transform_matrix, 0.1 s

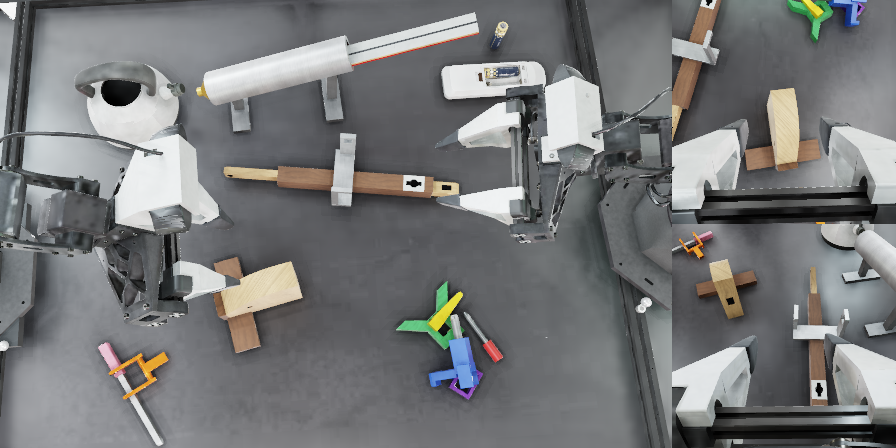R 43 -137 189, 11 89 -45, 99 -11 3, 53. L -29 96 201, -4 -63 -77, -99 -9 12, 56. Camera -164 -5 782, 26 -2 -97, -7 -100 0
right matrix: 0.022 0.993 0.112 0.043 0.451 -0.110 0.886 -0.137 0.892 0.031 -0.451 0.189; gripper: 0.053
left matrix: 0.148 -0.988 -0.038 -0.029 -0.770 -0.091 -0.631 0.096 0.620 0.123 -0.775 0.201; gripper: 0.056

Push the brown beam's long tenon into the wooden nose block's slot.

right matrix: 0.069 0.989 0.134 0.069 0.637 -0.147 0.756 -0.121 0.767 0.033 -0.640 0.136; gripper: 0.047
left matrix: 0.174 -0.985 -0.003 -0.043 -0.936 -0.165 -0.311 0.071 0.306 0.057 -0.950 0.159; gripper: 0.050
